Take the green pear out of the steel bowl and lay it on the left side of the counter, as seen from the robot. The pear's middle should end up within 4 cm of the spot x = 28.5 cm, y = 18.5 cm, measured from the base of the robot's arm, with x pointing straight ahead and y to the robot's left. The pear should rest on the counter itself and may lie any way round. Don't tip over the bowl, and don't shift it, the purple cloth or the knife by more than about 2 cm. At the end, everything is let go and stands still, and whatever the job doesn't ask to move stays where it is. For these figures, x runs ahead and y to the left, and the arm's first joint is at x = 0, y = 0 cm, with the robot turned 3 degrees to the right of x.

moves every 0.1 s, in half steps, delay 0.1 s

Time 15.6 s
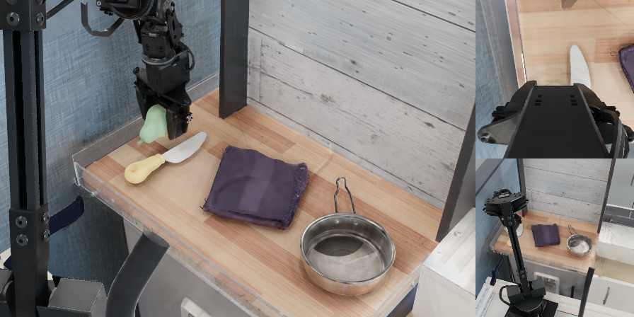C541 R478639421500600501430499572040

R493524499
R493526499
R493522499
R493514499
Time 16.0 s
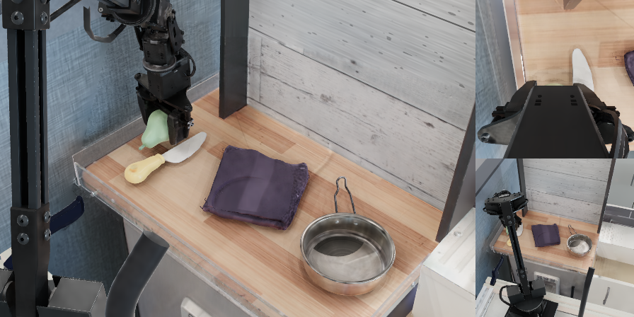C541 R479641422500600502430499572040

R493510499
R493508499
R493508499
R493510499
R494506501
R497504499
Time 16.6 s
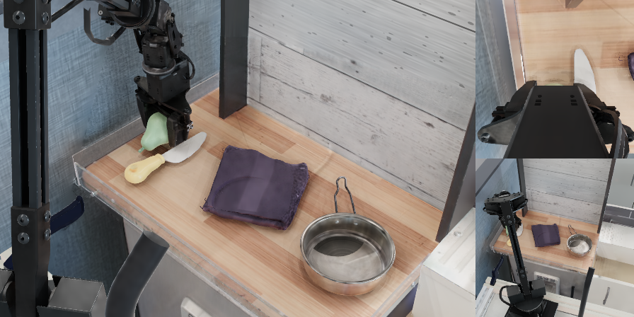C541 R478642422500600501430499571040

hold
hold
hold
R500500500500502500514
R499500498500502500512
